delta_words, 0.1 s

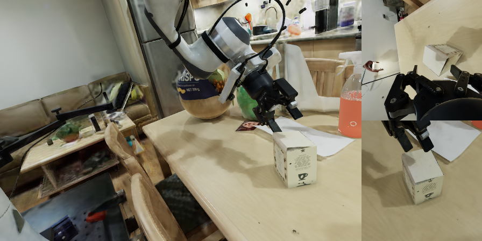R 211 282 473, 23 68 -69, -26 73 63, 88. Camera 416, -9 39 92, 97 23 0

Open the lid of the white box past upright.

R left 5 up 3 near 8 tipaway 2 tipright 1
